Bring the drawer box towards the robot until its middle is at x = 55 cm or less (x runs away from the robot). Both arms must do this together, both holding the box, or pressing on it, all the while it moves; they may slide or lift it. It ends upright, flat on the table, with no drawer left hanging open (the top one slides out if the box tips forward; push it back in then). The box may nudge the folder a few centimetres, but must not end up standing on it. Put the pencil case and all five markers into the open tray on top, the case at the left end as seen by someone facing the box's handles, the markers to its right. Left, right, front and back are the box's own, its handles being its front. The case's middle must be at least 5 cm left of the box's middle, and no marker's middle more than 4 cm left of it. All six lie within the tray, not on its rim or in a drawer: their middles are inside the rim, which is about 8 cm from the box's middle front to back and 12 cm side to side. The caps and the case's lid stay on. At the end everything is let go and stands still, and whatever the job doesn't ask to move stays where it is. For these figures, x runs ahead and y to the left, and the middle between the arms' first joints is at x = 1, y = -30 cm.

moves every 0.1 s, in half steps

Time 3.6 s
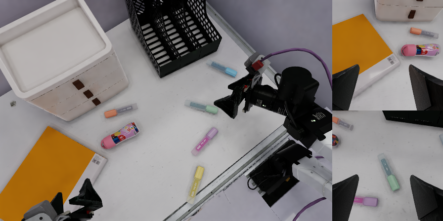C574 R539654308423542549562530572083 L435648241463528588589484543082

R482500501501492498465 L504500508497508500493
R464502501504484498465 L508502516495516504493
R438500503508472496476 L516502532491530506495
R417490510515466496500 L522496547488544509500
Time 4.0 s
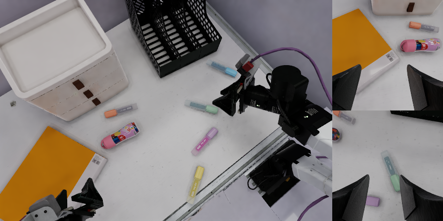C574 R536657307422545543559531574048 L436651242467532589590484540076

R406480515520462500500 L525484556489554512500
R401472516525460504500 L527478558492558514500
R401472516528460506500 L531484556492562514500
R399478512525460506500 L533490552492564514500
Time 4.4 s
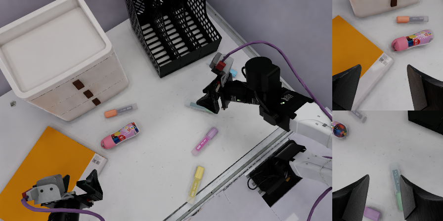C574 R523660308418548530546526585048 L438652250486539591598490519076

R397482508525460506500 L534496551493564512500
R398484506524460508500 L536498549494566511500
R399484504524460508500 L536500549494566511500
R400486503523460510500 L535502546497566510500
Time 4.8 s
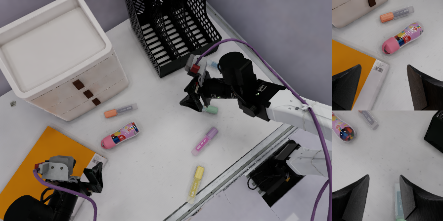C574 R507662308414548516528520594048 L442654259512545588599494489076

R400490500523460510500 L536506545498566509500
R400492497522462511500 L539510542498566509500
R399496494522462511500 L542514541500568507500
R400498493520462510500 L546514542501568506500
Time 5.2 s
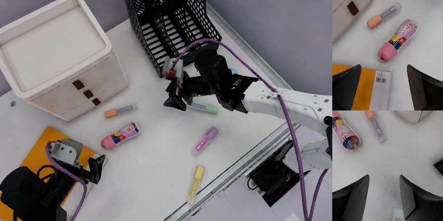C574 R495664308412547506514514598048 L444657266530549582594497467076

R402498491520462513500 L550518537500568503500
R404502491519462512500 L555520534502566501500
R411504488519464512500 L555520526503562500500
R417504488517466510500 L554518521504558498500
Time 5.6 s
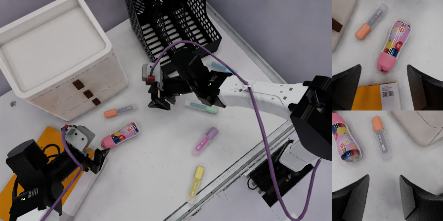C574 R480668307411546494496507600048 L448663274551552568580500440076

R428502486516470512500 L551514516504552495500
R437500488514474511500 L549510514505546494500
R447500488510476510500 L546508509503540492500
R453498490510478510500 L541504506504534491500
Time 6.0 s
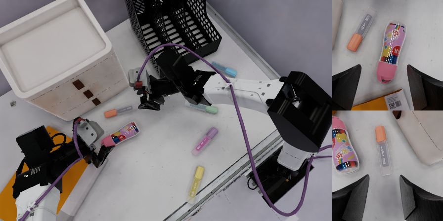C574 R471671306411544487486502599048 L451667277562554558568502426076

R460498487508482509500 L538500503504530491500
R467500488507484508500 L534498501503526490500
R471500486505484506500 L533496502503524490500
R471498488505486506500 L535496504504524488500
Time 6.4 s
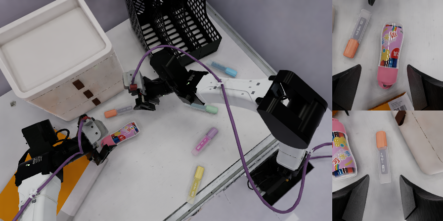C574 R468672306412544484482499598048 L453669278566554553561503421076

R474498491505486506500 L532498501502522487500
R477500488504486505500 L530500500502522487500
R481506488502488504500 L527496498501516488500
R484508488502488504500 L526490495502512487500
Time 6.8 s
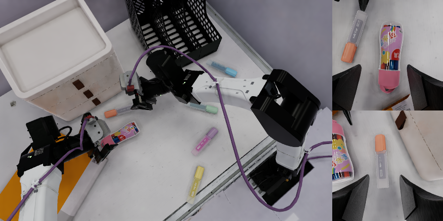C574 R465673306412543482479497598048 L454672280569554548555503417076

R490506487500490503500 L525484494502510487500
R491500488501490506500 L524482495502508487500
R490494490501492506500 L524482495501508486500
R490492490501492506500 L522482497501506486500
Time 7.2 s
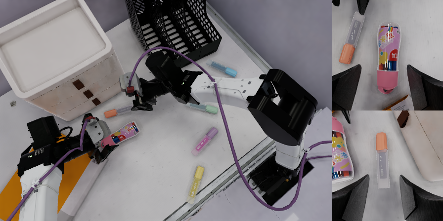C574 R465674306412544481477498597048 L454672279570554547554503416076

R490492490501492506500 L518484499501506488500
R490492490501492506500 L516490499502504491500
R490492493501494506500 L510496500499502494500
R491492496 L506500499
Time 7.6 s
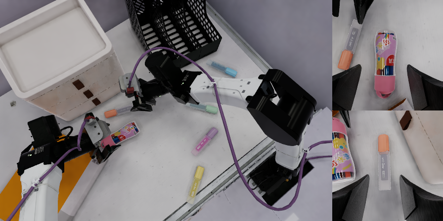C574 R464674305412542478475497597048 L457670279574550545552501414076

R494494498 L500500500
R497496500
hold
hold
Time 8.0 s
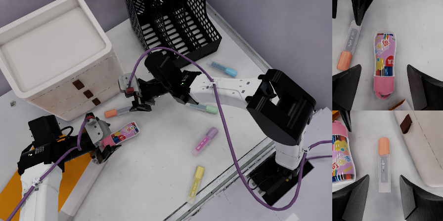C574 R463673304412541478474497597048 L457670279574549545552500414076

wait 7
R500516500 L497518500502502501500
R500530500 L497534500
R500540500500500497500 L499544502502504501500
R502544497 L500548500503504502500
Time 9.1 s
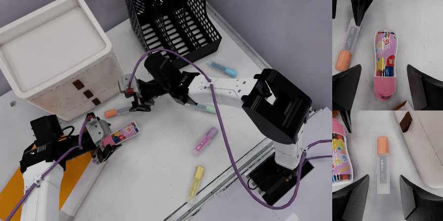C574 R463675305411541478474496597048 L457672279574549545552500414076

R504538495 L500544497503504502500
R504532495 L501540496503504502500
R504530495 L501536496
R505532496 L502534494
